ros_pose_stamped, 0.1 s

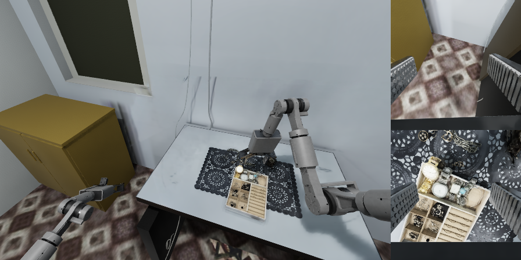R 587 -263 106, 18 1 -98, 1 -100 0, 81. L 596 424 -67, 74 -3 -68, -1 -100 3, 81. Base. Camera 55 1 683, 81 0 -59, 0 -100 -1
right_pose: {position: {x: 0.5874, y: -0.2629, z: 0.1064}, orientation: {x: -0.996, y: -0.005, z: -0.092, w: 0.003}}
right_gripper: {position: 0.0806}
left_pose: {position: {x: 0.5962, y: 0.4240, z: -0.0670}, orientation: {x: 0.915, y: 0.001, z: 0.402, w: 0.015}}
left_gripper: {position: 0.0806}
base: {forward: 0.0000, left: 0.0000, turn_left: 0.000}

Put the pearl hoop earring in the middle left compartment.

right_pose: {position: {x: 0.5875, y: -0.2628, z: 0.1065}, orientation: {x: -0.996, y: -0.005, z: -0.092, w: 0.003}}
left_pose: {position: {x: 0.5963, y: 0.4239, z: -0.0670}, orientation: {x: 0.915, y: 0.001, z: 0.402, w: 0.015}}
base: {forward: 0.0100, left: -0.0019, turn_left: 0.008}
